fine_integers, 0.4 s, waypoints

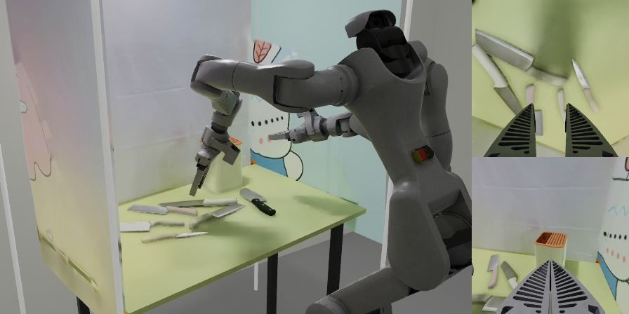R 594 -216 267, 92 18 -34, 20 -98 0, 0. L 629 109 136, 29 21 -94, -59 81 0, 59. Base. Camera -863 1158 917, 73 -60 -34, -64 -77 0
59369,-21574,26658,-24771,-2479,-17296,0,62932,10937,13573,-8626,26565,1593,5912,0,0,0

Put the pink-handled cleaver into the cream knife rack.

59368,-21586,26655,-24801,-2461,-17277,0,62925,10930,13575,-8606,26578,1600,6050,1931,-247,0
